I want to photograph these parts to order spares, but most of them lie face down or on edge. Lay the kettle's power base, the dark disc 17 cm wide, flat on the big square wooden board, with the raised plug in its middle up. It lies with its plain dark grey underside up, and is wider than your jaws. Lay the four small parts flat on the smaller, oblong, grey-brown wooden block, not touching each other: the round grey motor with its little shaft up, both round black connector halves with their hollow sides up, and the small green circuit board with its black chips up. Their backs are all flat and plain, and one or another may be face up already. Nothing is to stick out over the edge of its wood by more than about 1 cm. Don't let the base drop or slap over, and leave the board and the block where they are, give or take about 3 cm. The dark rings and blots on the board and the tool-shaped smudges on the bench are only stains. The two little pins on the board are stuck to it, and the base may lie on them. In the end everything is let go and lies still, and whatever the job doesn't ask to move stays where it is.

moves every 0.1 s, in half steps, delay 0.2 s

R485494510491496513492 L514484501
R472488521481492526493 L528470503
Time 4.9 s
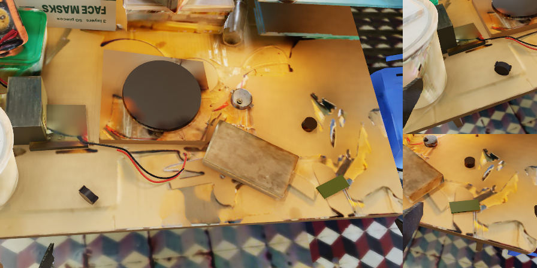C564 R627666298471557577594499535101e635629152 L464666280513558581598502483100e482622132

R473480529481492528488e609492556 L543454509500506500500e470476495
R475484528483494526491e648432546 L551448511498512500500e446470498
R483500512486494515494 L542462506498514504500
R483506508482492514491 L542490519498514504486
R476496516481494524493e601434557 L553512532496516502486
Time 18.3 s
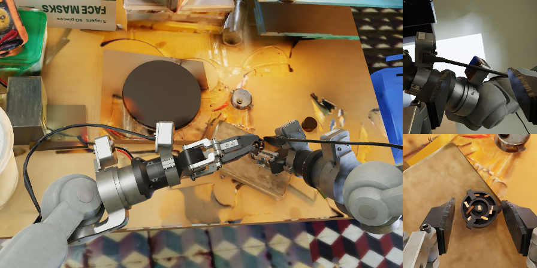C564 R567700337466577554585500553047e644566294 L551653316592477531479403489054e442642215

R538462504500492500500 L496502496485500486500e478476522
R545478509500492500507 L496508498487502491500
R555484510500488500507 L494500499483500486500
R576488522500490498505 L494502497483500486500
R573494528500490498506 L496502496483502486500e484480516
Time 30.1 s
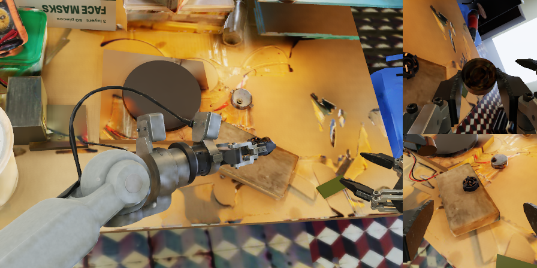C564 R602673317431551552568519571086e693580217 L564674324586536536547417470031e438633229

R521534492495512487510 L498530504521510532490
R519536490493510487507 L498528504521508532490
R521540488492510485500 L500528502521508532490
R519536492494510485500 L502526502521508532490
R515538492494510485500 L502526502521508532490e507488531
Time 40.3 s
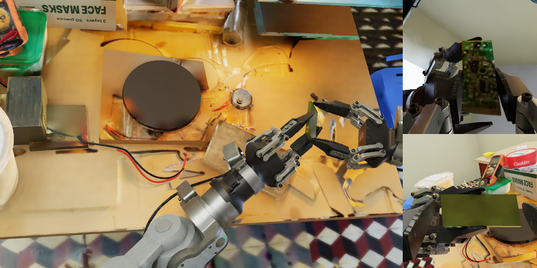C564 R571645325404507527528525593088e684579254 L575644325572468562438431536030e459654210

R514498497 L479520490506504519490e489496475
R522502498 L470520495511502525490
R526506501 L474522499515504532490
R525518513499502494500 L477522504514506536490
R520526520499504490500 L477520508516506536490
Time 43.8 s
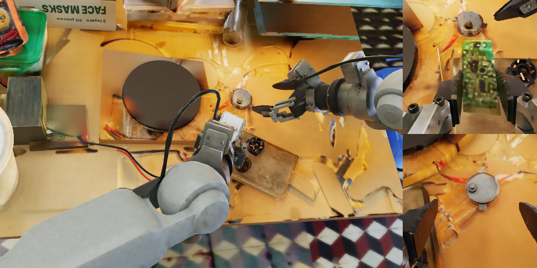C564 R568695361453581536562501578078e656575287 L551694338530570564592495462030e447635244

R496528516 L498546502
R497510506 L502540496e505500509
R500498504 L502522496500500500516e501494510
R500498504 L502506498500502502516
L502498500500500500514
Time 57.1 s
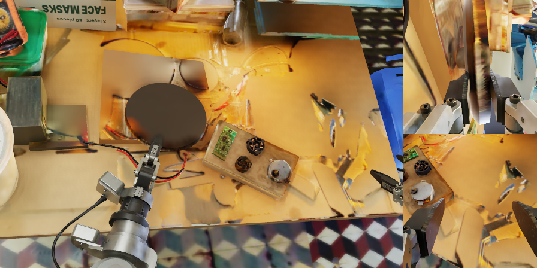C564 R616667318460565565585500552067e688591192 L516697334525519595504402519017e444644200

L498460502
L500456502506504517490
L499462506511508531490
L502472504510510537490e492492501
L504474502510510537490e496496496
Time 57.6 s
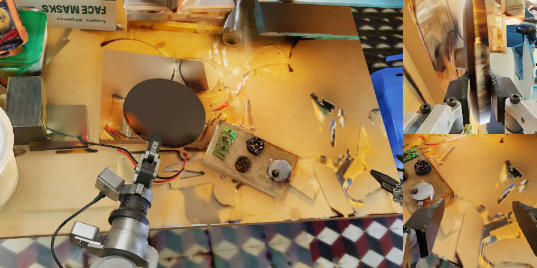C564 R616667318460565565585500552067e688591192 L515691335523521595517403517017e442642200

L500474504509508533490
L500474504508508535490
L500478504508504521490
L506486503504502504490e505504492
L504494500e507508489
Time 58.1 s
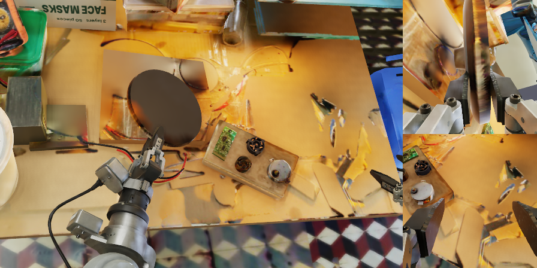C564 R616667318460565565585500552067e688591192 L515687335524522595545411509017e439640202

L500494500
L500492502
L502492502
L502494502
L502494502
L500496500
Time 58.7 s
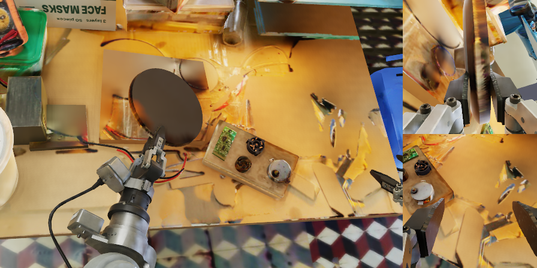C564 R616667318460565565585500552067e688591192 L515687335524522595545411509017e440640201

hold
hold
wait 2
L500494500504504515490
L502486502507506531490
L500484504508508537490
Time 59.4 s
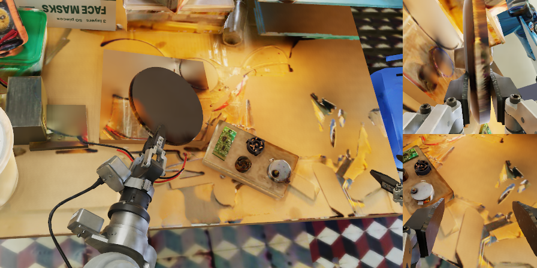C564 R616667318460565565585500552067e688591192 L515686335524521595547412508017e440640201

L502480504508508535490e496496498
L498484502508508537490e499500490
L496484504506506535490
L498482504506508535490
L497480506508508535490
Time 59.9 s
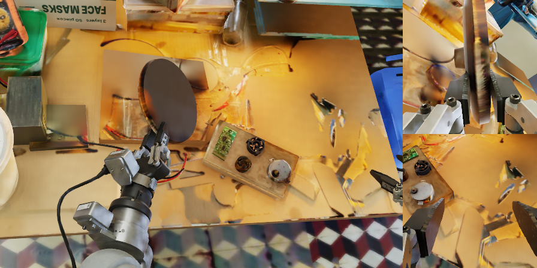C564 R616667318460565565585500552067e688591192 L515682336524522595575434497017e437638203

L499482506508508537490
L500484504506508537490
L497482506506510535490e491490505
L497482508506510535490e494492503
L491484509508508535490
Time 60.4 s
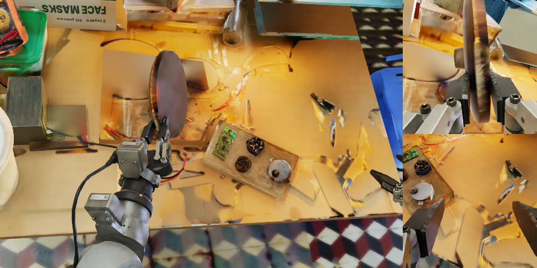C564 R616667318460565565585500552067e688591192 L516678337525524594591462486017e434634206

L493482511508508537490
L495484510506508537490
L497482510508508535490
L495484512508508537490
L495488514506510537490
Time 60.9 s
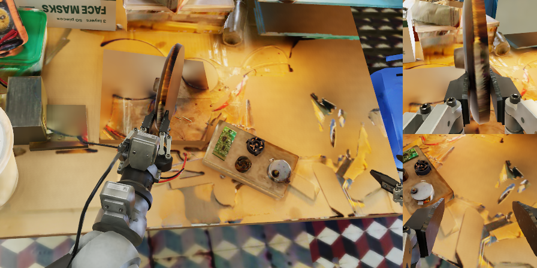C564 R616667318460565565585500552067e688591192 L515674339524525594597494477017e432632209

L494486515506510535490
L494488515508510537490e495492512
L494492515508510537490e499496510
L492494517506508535490
L490494523506508535490
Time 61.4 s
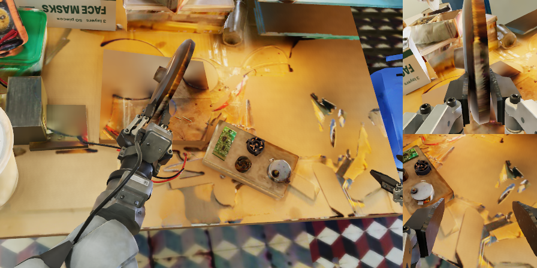C564 R616667318460565565585500552067e688591192 L514672342524528593592525469017e431629212

L492500521506510537490
L490506519506510537490
L490508517506510537490
L490512515506510537490
L490512515506510537490
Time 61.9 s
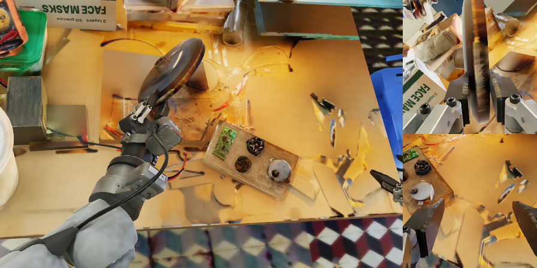C564 R616667318460565565585500552067e688591192 L514672347524530592574556463017e430626218

L490514515506510537490
L490514515506510537490e501494514
L491516513506512537490e501494512
L493516511506512535490
L495514512506512535490
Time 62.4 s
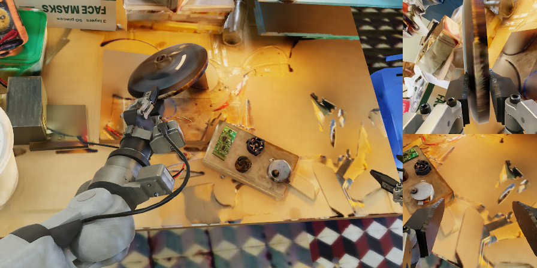C564 R616667318460565565585500552067e688591192 L513675349523533592550577460017e429624222

L495518510506512535490
L495518510506512535490
L493518507506512537490
L495516508506512537490
L497516508504512535490
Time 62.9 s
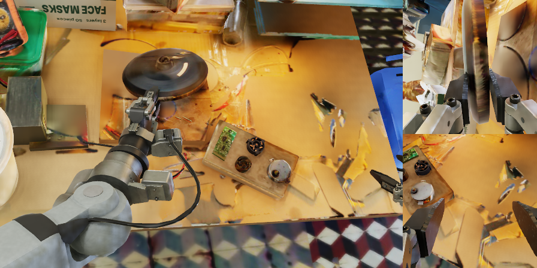C564 R616667318460565565585500552067e688591192 L512680351523536591514591461017e429622227

L497524508501510528490e505502513
L497532508500508522490e507508509
L495536508495504512490
L498536504493502505490
L497518506496500502514
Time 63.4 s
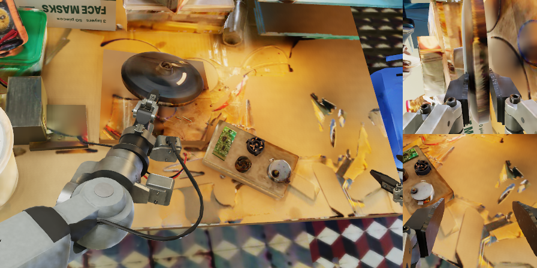C564 R616667318460565565585500552067e688591192 L511686352522540589491592461017e429621230

L499508506500500500506
L500510502498500502510e507512495
L498520498492500503500e507514495
L496524496490498501510
L494522497492498501508
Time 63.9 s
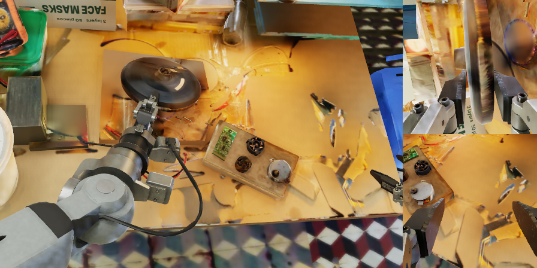C564 R616667318460565565585500552067e688591192 L512691352522546586488589456027e431622232

L496526498490500503512
L496526498488500503509
L498524498490500503509
L498526496492500503505e508512499
L496524496492500501500e509516495
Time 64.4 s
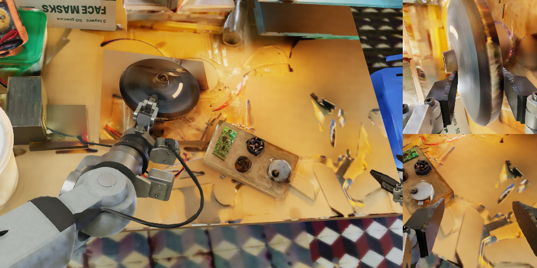C564 R616667318460565565585500552067e688591192 L511696352520554582487584448042e431623232

L496520498494498499500
L493512493
L494510485
L492506481
L490504481
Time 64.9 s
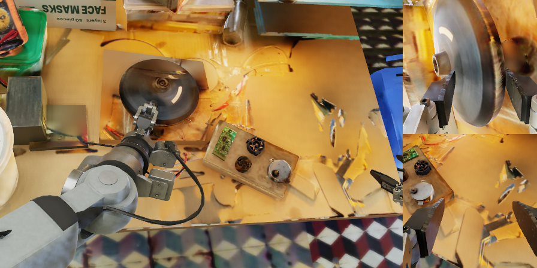C564 R616667318460565565585500552067e688591192 L511700350520557580487582444045e432625232

L492502483
L492502483
L492502481e497508476
L492504479e497508472
L489488471
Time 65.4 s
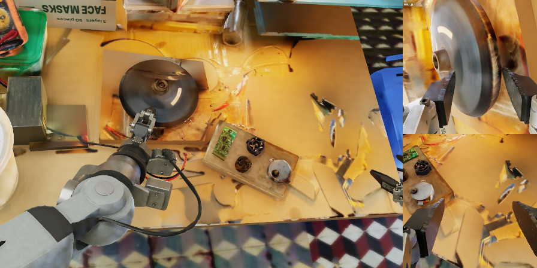C564 R616667318460565565585500552067e688591192 L510700346520557580486582445045e430623228

L486474462
L483454448
L485446436
L484436424498500500514e467454436
L483430418498500500514e465448430
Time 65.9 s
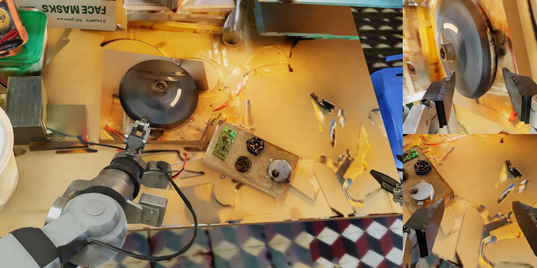C564 R616667318460565565585500552067e688591192 L507692335519557580486582445045e425618219

L483424416500500500521
L481424416500500500514
L492454447500502500509
L498486480
L500502496
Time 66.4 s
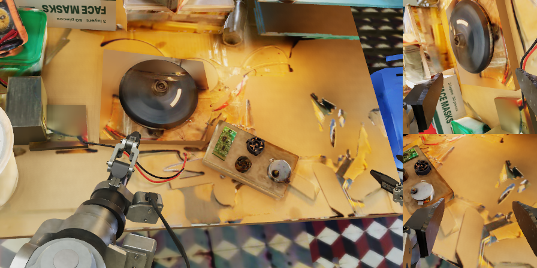C564 R616667318460565565585500552067e688591192 L502675317519557580486582444070e418605207

L498504498
L498504500
L496504500
L496504500
L498504500
L498504498
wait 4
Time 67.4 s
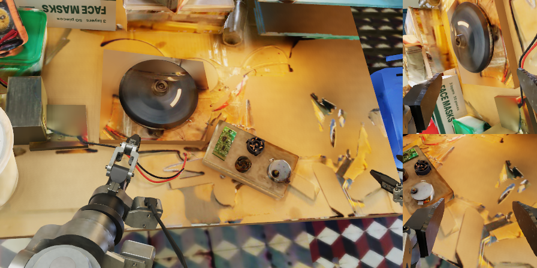C564 R616667318460565565585500552067e688591192 L502676317519557580486582444070e418603205

hold
hold
hold
hold
hold
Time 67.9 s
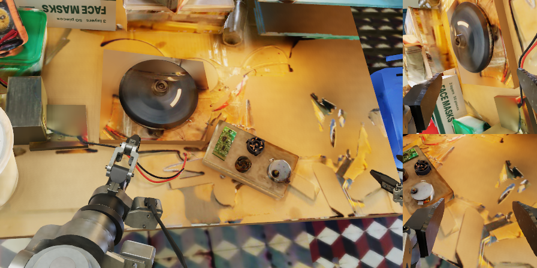C564 R616667318460565565585500552067e688591192 L502676317519557580486582444070e418603205

hold
hold
hold
hold
hold
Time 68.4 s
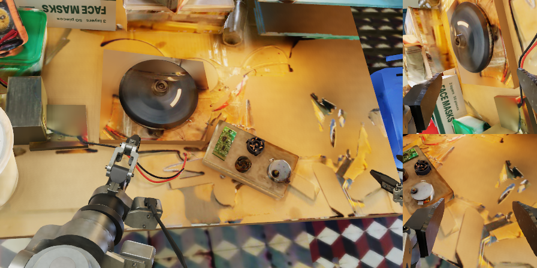C564 R616667318460565565585500552067e688591192 L502676317519557580486582444070e418603205

done
